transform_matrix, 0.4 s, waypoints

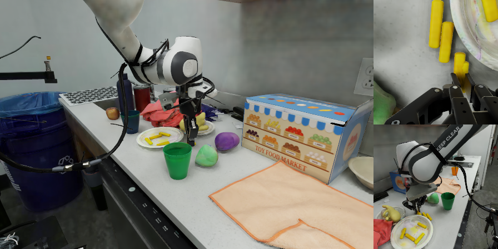R 629 141 17, 1 0 -100, 53 85 1, 14. Camera 163 -340 351, 63 68 -37, 73 -69 -2
matrix: -0.848 0.530 0.014 0.629 0.530 0.848 -0.001 0.141 -0.012 0.007 -1.000 0.017; gripper: 0.014

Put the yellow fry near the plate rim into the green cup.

matrix: -0.851 0.525 0.000 0.652 0.525 0.851 -0.003 0.129 -0.002 -0.002 -1.000 0.037; gripper: 0.000
